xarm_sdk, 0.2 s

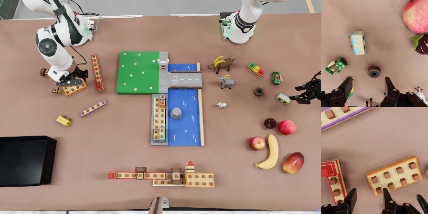R 349 -434 84, -10 -7 -99, 17 -98 6, 49. L 475 692 154, -28 -32 -91, 78 -63 -2, 61. Camera 855 34 1047, -33 -1 -94, 0 100 -2
right.set_servo_cartesian([349.3, -434.4, 84.0, 176.7, 6.4, 9.2])
right.set_gripper_position(466)
left.set_servo_cartesian([475.4, 691.6, 153.7, -179.0, 25.0, 51.2])
left.set_gripper_position(577)

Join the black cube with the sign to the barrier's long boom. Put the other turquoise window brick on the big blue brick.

right.set_servo_cartesian([334.3, -475.9, 100.6, 174.9, 7.6, 4.7])
right.set_gripper_position(763)
left.set_servo_cartesian([474.8, 721.9, 132.9, -179.2, 27.5, 52.1])
left.set_gripper_position(575)
